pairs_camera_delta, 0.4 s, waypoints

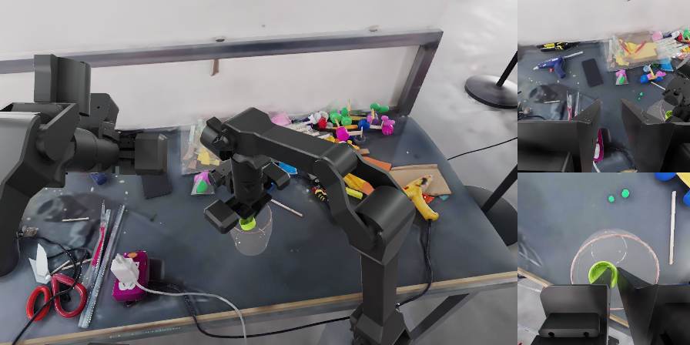R -17 96 719, 2 68 73, 72 -51 46, 4. L -231 -25 568, 2 2 100, 100 1 -2, 22. Camera 699, 0 -67 -74

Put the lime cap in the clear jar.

R: position x=+0 y=+17 z=+19 rotation rx=-0.1 ry=-0.3 rz=-0.4 grip=-4 | L: position x=+1 y=-1 z=+0 rotation rx=+0.1 ry=+0.0 rz=+0.0
